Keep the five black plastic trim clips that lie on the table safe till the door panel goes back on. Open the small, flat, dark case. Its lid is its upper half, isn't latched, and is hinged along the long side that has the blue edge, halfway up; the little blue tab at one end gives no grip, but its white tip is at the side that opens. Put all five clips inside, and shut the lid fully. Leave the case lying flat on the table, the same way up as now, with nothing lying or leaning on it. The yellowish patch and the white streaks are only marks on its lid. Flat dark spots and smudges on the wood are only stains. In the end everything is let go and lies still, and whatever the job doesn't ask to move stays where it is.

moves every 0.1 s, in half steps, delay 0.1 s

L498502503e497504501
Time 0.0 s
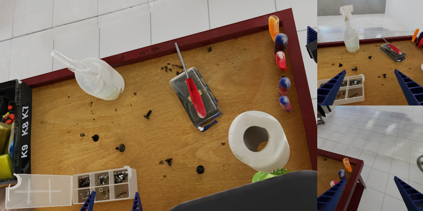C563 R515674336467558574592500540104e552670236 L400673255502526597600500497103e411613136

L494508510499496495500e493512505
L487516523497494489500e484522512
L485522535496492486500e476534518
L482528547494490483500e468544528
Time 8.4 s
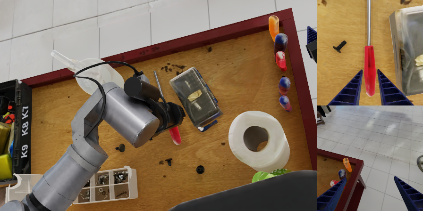C563 R515674336467558574592500540104e552670236 L418713297494599516595500532034e386630235

L500482500500500500515
L500466500500500500513
L500450504503500499536
L501446503501500498530
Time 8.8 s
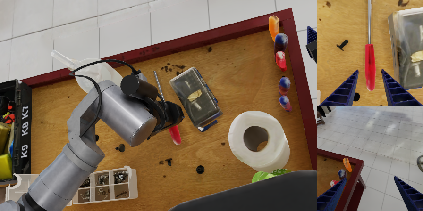C563 R515674336467558574592500540104e552670236 L418707297495599516595500533062e385627236

L501444503500500500537
L500444504502500501523
L500466504502500501512
L499488502
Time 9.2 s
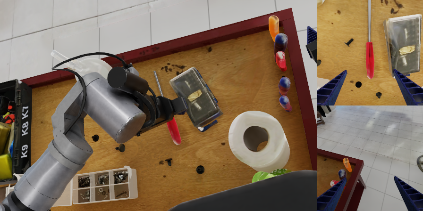C563 R515674336467558574592500540104e552670236 L418698297494599516595500533099e383624236

hold
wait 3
L522500517499494497500e515500522
L573500553499482497500e554496570
L611494577500474500500e589488602
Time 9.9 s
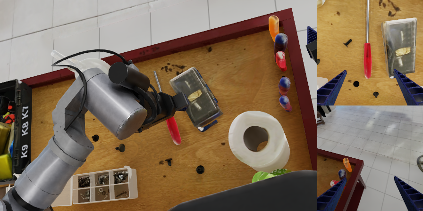C563 R515674336467558574592500540104e552670236 L422698300495599515593499537099e386623240

L592488561501480503500e581482580
L534492529501492503500e538488535
L501500507
hold
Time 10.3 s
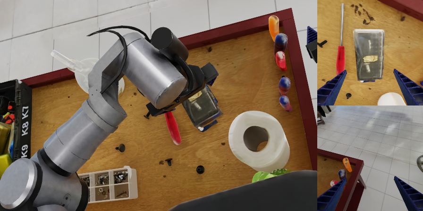C563 R515674336467558574592500540104e552670236 L437696309493599515588499547099e398621253

hold
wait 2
L500520500505500503500
L499538502509502505500
L502548497505502503494
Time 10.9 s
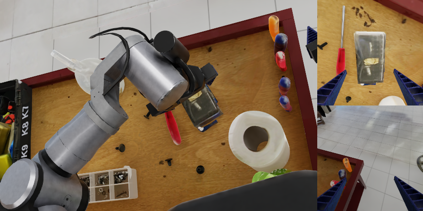C563 R515674336467558574592500540104e552670236 L436699310491598518588500547099e398622252

L504544498503502502494
L504534498502500501492
L501526498500500500495
L500512500500500500476
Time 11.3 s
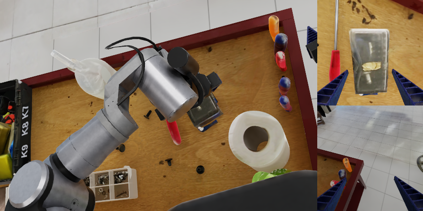C563 R515674336467558574592500540104e552670236 L436706310490597520589500546091e398626251

L500504500500500500478
L502500501500500500488
L502500501500500500495
L502500501500500500495
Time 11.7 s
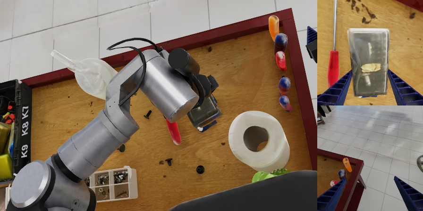C563 R515674336467558574592500540104e552670236 L436707310490597520589500546073e400626252

L502500501500500500495
L502496501493500512505
L502490501486500524500
L503488502485500531500
L503486502485500531500
L502486504485500531500
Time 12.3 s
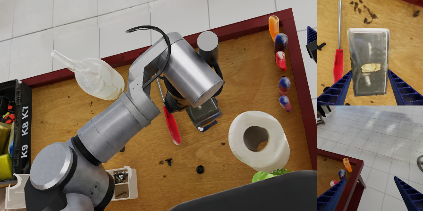C563 R515674336467558574592500540104e552670236 L437706310473596511587519545073e411625259

L501486505485500531500
L501488505485498531500e599478529
L501488505485498531500e613480520
L494490506494500519523
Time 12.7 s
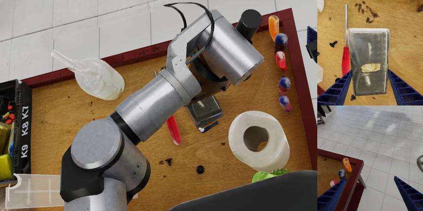C563 R515674336467558574592500540104e552670236 L438704310453588500581543541073e428622265

L490494501499498506523
L493500501508498486517
L502504501514500471500
L503504499517500466500e391474486
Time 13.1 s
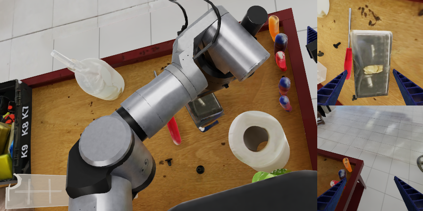C563 R515674336467558574592500540104e552670236 L437703311457590503582538544097e426620264

L511502497518502464500e398476477
L501498498517504466500
L505502499518502464500
L504500500518500464500
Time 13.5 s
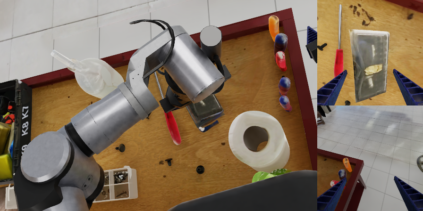C563 R515674336467558574592500540104e552670236 L438703311479597514588513546097e408617259

L506496497518500464500
L505494499517500466500
L507494499517500466500
L507494499518500464500
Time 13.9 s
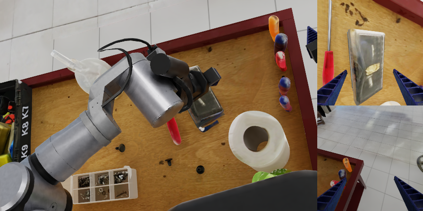C563 R515674336467558574592500540104e552670236 L439702312506596529587480546097e391618247

L505494499518500464500
L504492498517500466500
L503490499517500466500
L501492498509500480478
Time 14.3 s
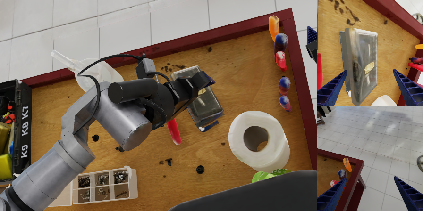C563 R515674336467558574592500540104e552670236 L440701312528588540580456541097e382620237

L497494498501498494478
L502484501501500498465
L499482502502500501476
L501482503502500501466
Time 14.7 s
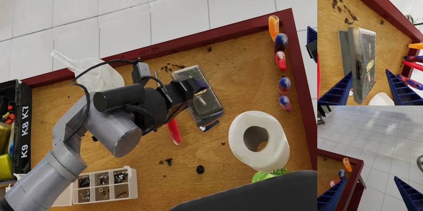C563 R515674336467558574592500540104e552670236 L440699311532585542577451541055e379620233

L501484503500500500477
L499486502500500500467
L499488502500500500478
L500492500500500500485
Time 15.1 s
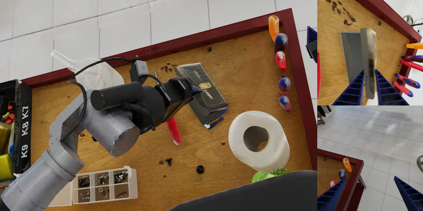C563 R515674336467558574592500540104e552670236 L440697312532585542577451541021e379618233

L500496500502502501491
L497498501500500500492
L497498501500500500492
hold
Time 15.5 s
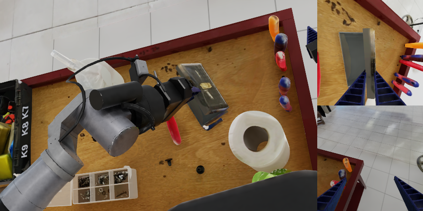C563 R515674336467558574592500540104e552670236 L441696312533585542577451540017e380618233

L505498503494500515490
L512496507486500529490
L520496509483502534490
L517498507481502533490
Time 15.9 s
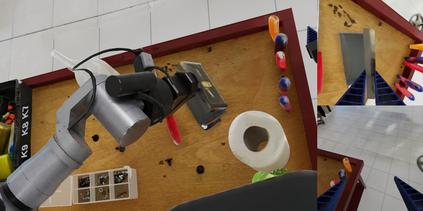C563 R515674336467558574592500540104e552670236 L442695313521591536583464543016e385617241

L517500507480500535490
L515500506482500536490
L513504505482500536490
L512506507481498533490
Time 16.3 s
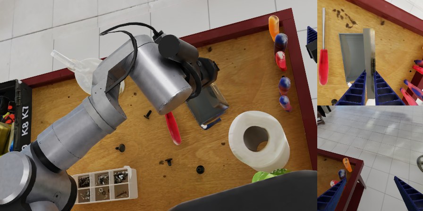C563 R515674336467558574592500540104e552670236 L446694315497597524589491545016e400614256

L512508507480498535490
L511508504480500535490
L509510505482498536490
L509510505482498536490
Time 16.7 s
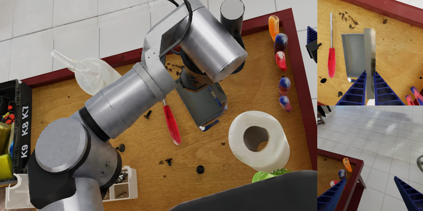C563 R515674336467558574592500540104e552670236 L450695317470595510587523544015e424613266

L503508502488498521520
L496506500497496505520
L496500500500498500518
L503496499500500500506
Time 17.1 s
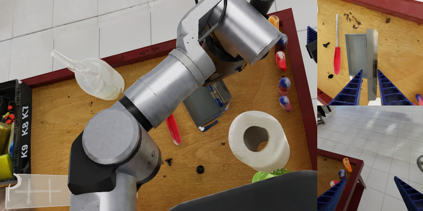C563 R515674336467558574592500540104e552670236 L450696317461592505584533544035e435613267

L511464504505500487500e463462504
L520434509512500475500e426442501
L509450512511502485500
L512486500503502495500
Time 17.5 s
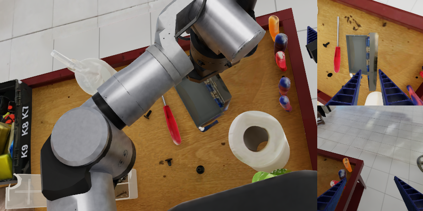C563 R515674336467558574592500540104e552670236 L452688319471595510586522545037e429608268

L506500497
hold
hold
hold
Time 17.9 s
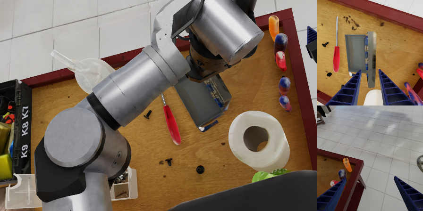C563 R515674336467558574592500540104e552670236 L452688318471595510587521545037e427607267

L501500494499500497500e491500500
L494500478497502494500e469498494
L485500457492502491500e444496489
L480498442490502490500e434494483
L483496442492502491500e436494482
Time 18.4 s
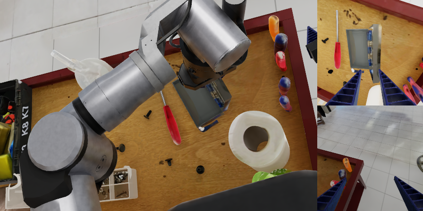C563 R515674336467558574592500540104e552670236 L451687312476597507588518544037e421606266

L487496458497502494500e458496485
L496498482e481498494
L500500496
hold
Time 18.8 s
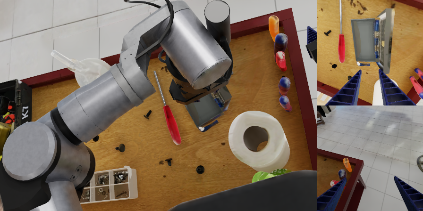C563 R515674336467558574592500540104e552670236 L448687306480598505589516543037e412606263

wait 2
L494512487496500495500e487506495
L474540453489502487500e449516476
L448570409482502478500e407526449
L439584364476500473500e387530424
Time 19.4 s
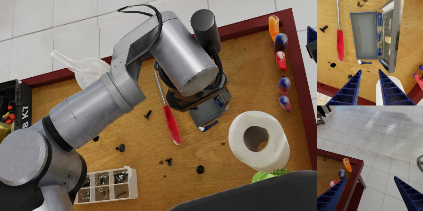C563 R515674336467558574592500540104e552670236 L445692300487599501590511542037e405607260

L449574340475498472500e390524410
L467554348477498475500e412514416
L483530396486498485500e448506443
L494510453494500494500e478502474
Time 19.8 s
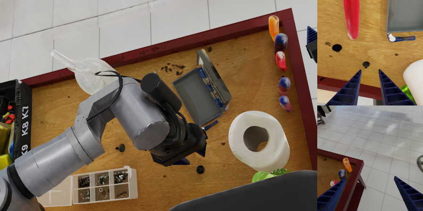C563 R515674336467558574592500540104e552670236 L436705271506599485591501542037e386611245

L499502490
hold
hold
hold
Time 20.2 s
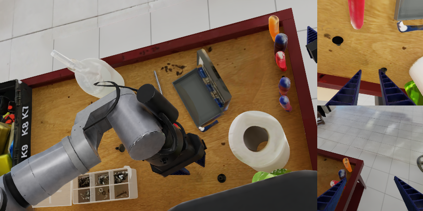C563 R515674336467558574592500540104e552670236 L436706268507598484591500542037e384612242

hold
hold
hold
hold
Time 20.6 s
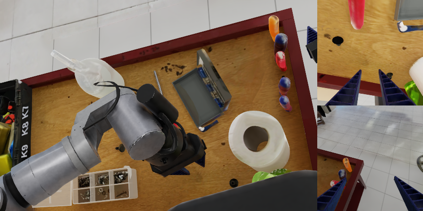C563 R515674336467558574592500540104e552670236 L436706268507598484591500542037e384612242

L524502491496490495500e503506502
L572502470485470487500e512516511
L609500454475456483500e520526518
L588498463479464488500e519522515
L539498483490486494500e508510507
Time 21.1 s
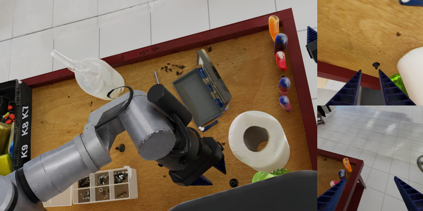C563 R515674336467558574592500540104e552670236 L452706261521594474577500564037e387615244

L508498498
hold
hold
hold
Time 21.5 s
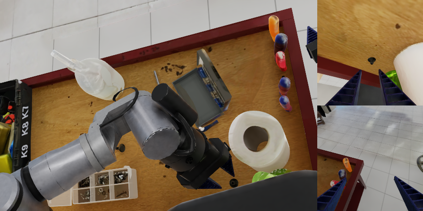C563 R515674336467558574592500540104e552670236 L453705261522594473576500564037e387616245

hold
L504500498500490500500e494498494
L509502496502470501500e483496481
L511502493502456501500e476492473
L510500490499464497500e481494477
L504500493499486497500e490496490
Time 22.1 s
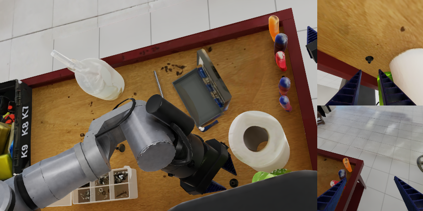C563 R515674336467558574592500540104e552670236 L455705260528594480558500581037e385615242

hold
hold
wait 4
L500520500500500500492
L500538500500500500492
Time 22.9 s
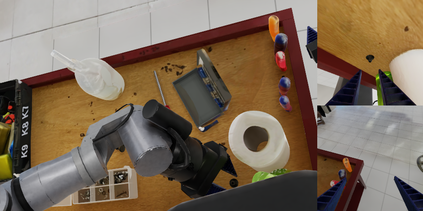C563 R515674336467558574592500540104e552670236 L455707260529594481557499582035e384615241

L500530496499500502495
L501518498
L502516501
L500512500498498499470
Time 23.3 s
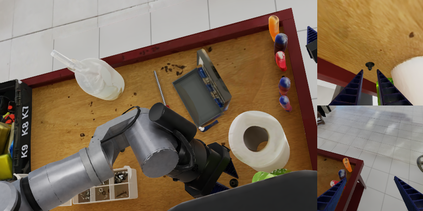C563 R515674336467558574592500540104e552670236 L456712260528594481557500582030e385618241

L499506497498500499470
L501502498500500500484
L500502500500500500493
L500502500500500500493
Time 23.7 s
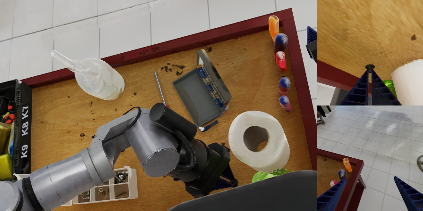C563 R515674336467558574592500540104e552670236 L455712260528594480557500582008e385618241

L501502498500500500493
L501492498
L500482500
L499464502
L501452503
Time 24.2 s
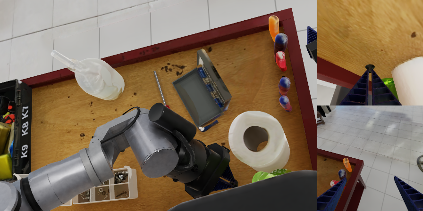C563 R515674336467558574592500540104e552670236 L455709259528594480557500582008e384617241

L501470503
L499490502
hold
hold
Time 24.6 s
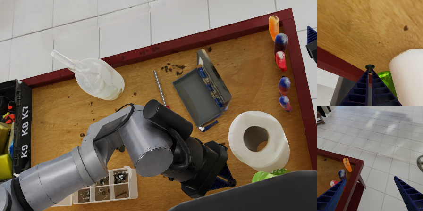C563 R515674336467558574592500540104e552670236 L456705260528594480557500582008e384614241

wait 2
L493500524502500504493
L485502547506500506493
L484500560508500507493
L482500559507500508493
L485498558505500507493
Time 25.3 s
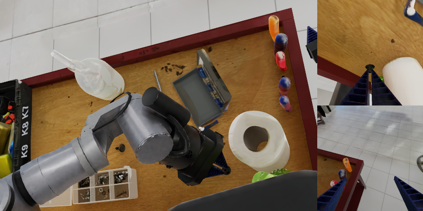C563 R515674336467558574592500540104e552670236 L453706268524596483557500582008e386614244

L483496557505500507493
L485494558506500506493
L485494558506500506493
L483496557505498507493
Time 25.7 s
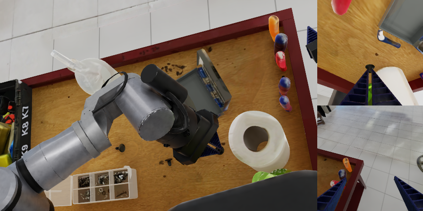C563 R515674336467558574592500540104e552670236 L449705281519597487558500582008e390613248

L485498558505498507493
L484498560504500505493
L482498559504500505493
L482498559504498505493
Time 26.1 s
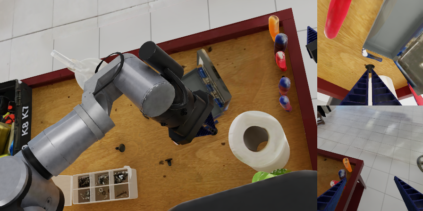C563 R515674336467558574592500540104e552670236 L446705291515598490558500581008e395613252

L484496556504498505493
L487514543
L493530528
L495528513499498502493
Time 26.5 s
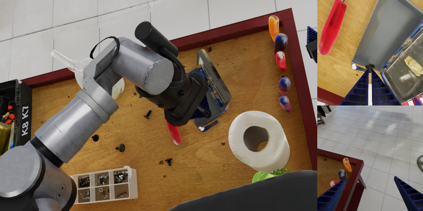C563 R515674336467558574592500540104e552670236 L443707301513599492558499582008e400615256

L497520505
L499518502
L500512500500500500514
L500504500502500501514
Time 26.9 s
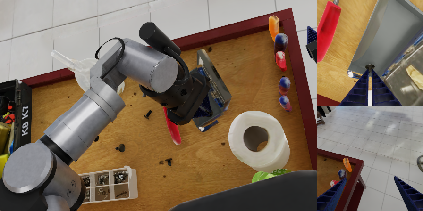C563 R515674336467558574592500540104e552670236 L443710302512599491557500582009e402617257

L499500502502500501511
L500498500
L499484502
L499470502
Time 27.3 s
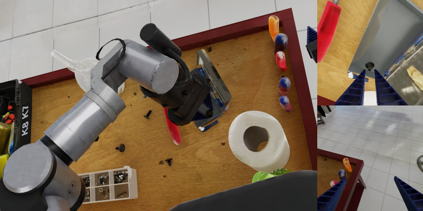C563 R515674336467558574592500540104e552670236 L443710301512599492557500582020e401617256

L499470502500500500510
L502478501500502500510
L502488501500500500506
L502494501
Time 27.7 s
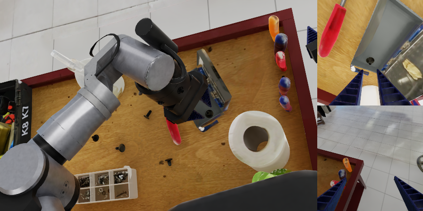C563 R515674336467558574592500540104e552670236 L443705302511599492557500582030e400614256

hold
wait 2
L492500498502506501500e495496497
L467502488507522504500e479486488
L439504474511540509500e459474475
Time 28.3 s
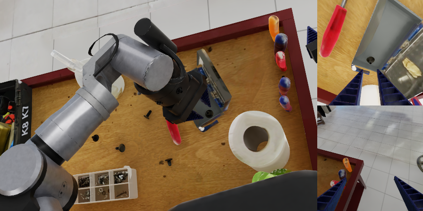C563 R515674336467558574592500540104e552670236 L440705301510599493563499578030e397612254

L420506454514554512500e446466462
L418506435511564513500e440458452
L425504414506568510500e442456444
L439502405502566504500e445456439
